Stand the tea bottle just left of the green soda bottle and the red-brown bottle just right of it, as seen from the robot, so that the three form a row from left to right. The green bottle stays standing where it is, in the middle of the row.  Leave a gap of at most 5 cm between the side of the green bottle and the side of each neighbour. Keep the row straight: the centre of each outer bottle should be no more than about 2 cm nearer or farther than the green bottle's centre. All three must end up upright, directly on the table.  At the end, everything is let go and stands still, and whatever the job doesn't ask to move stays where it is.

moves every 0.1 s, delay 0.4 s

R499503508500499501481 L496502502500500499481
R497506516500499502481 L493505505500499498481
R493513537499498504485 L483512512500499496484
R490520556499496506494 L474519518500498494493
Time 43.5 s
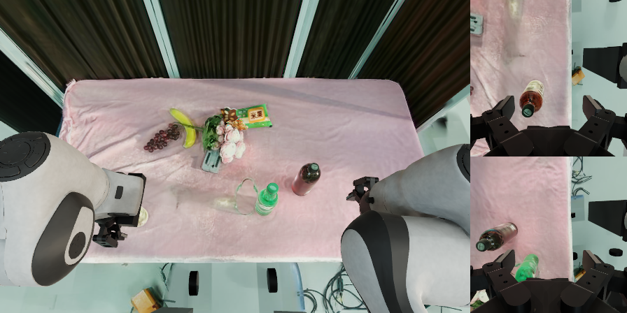C567 R563649274498600503491503400085e558567154 L439653278499600500496500400085e433566160

R486528574497495508500 L463528526500498491500
R486534586496494509500 L455535531499497489500
R486539592495494510500 L457540531499497489500
R487541594495494510500 L461543531498497488500
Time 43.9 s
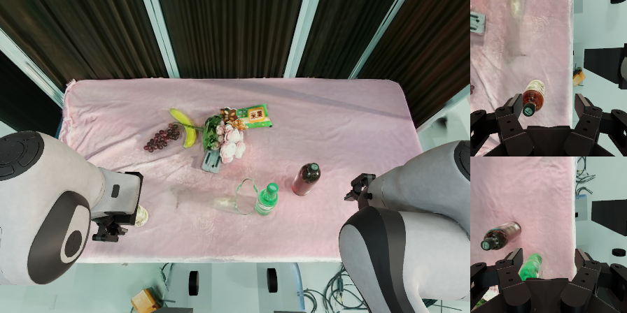C567 R562649278497600505492505400066e559566159 L437653279501600501497501400066e433566162

R490547578496494509500 L475542525498497490500
R492552562497494508500 L485541519499498491500
R495546539498495506500 L494533513499499493500
R497537522498496505500 L499525508500500495500
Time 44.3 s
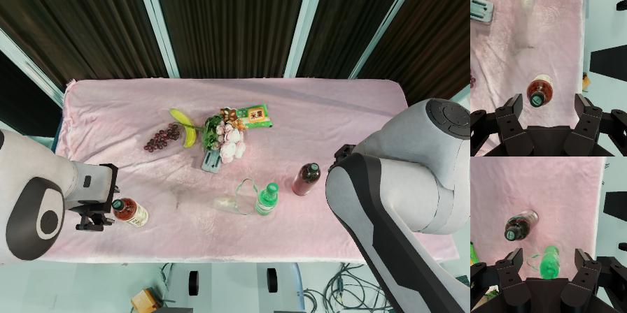C567 R558657299489599504496504400066e561560182 L425662286510599503501502400066e431562172

R499521512499498503500 L501514506500500496500
R499509507 L502507505501500497500
R499502506 L503503504
R498500505 L503502504
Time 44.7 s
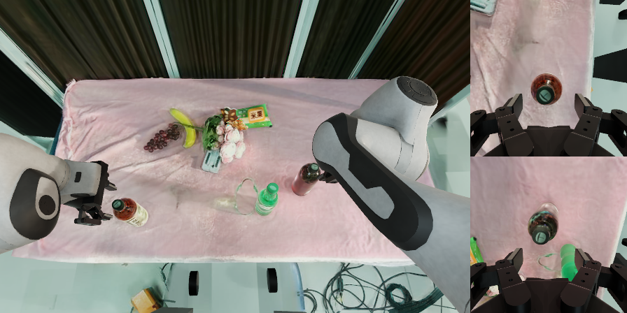C567 R556670315482598501501501400066e561560206 L419673290517599501504501400066e430560184

R498501504 L503502503
R499502503 L503502503
R499502502 L502503503
R500503502 L502503502
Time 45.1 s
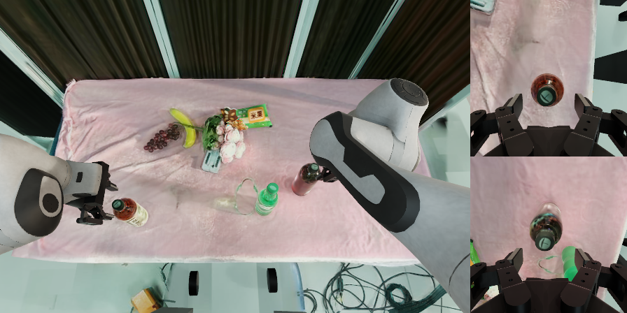C567 R556674317481598499501500400066e561561210 L419675291518598501504500400066e429559186

R500503502 L501503501
R500502502
hold
hold
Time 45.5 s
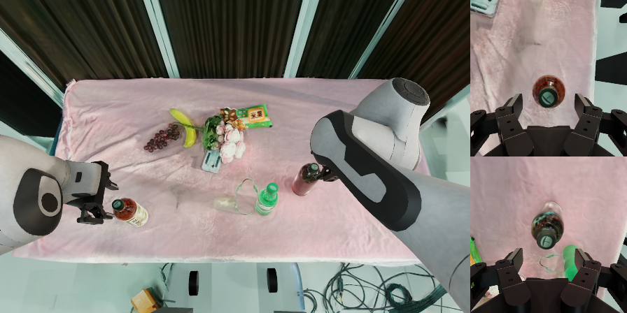C567 R556673317480598500502500400066e561561210 L419675291520598502504501400066e429559187

hold
hold
hold
hold
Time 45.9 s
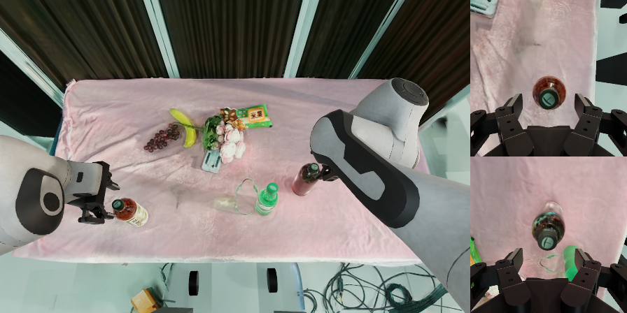C567 R556674318480598500502500400066e561562211 L420676291520598502504501400066e429559187

R501505499500500500494 L499504500500500500494
R502511500500500500494 L499510500500500500494
R503516500500500500494 L499516500500500500494
R503520499 L499520499
R503520498 L500520498
R502516498 L500517497
R501514497 L501514497
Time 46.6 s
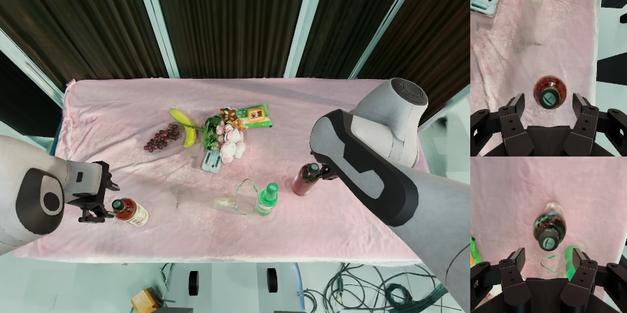C567 R556675318480598500502500400060e561562212 L419676292520598502504502400060e429559188

R501512496 L501513497
R501511495 L502513497
R500510495 L502511496
R500509495 L502510496
